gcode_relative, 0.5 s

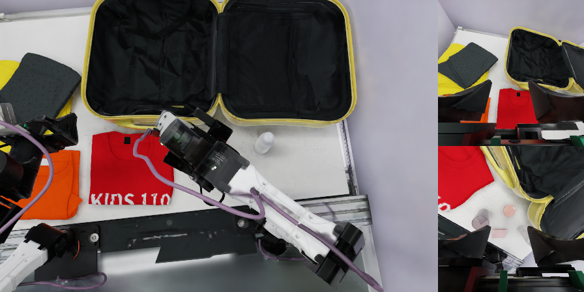R 215 -139 167, 48 16 -86, 72 -63 29, 90. L 294 207 254, 96 -7 -28, -1 -97 23, 91. Camera 66 -159 885, 20 -2 -98, -10 -100 0

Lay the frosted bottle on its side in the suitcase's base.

T1 G91 G1 X-20.7 Y9.7 Z-15.8 A-11.8 B11.6 C10.0 S90.1
